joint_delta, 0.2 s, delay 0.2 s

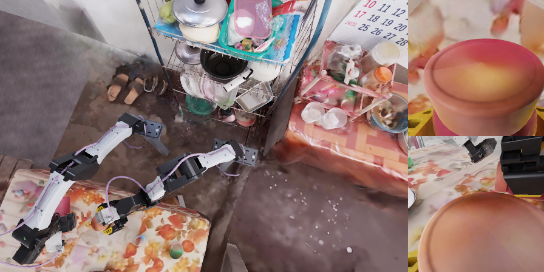R joints 134 138 79 48 -1 1, -437 220 -126, -69 70 -20, 71 70 -2, 69. L joints 167 149 142 -81 16 -39, -482 390 -135, 2 28 -96, -43 87 24, 71. Camera -212 -145 868, 23 7 -97, 27 -96 0

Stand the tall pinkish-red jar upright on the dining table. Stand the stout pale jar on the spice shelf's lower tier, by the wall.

R490383471379497498459 L499499501504494497460
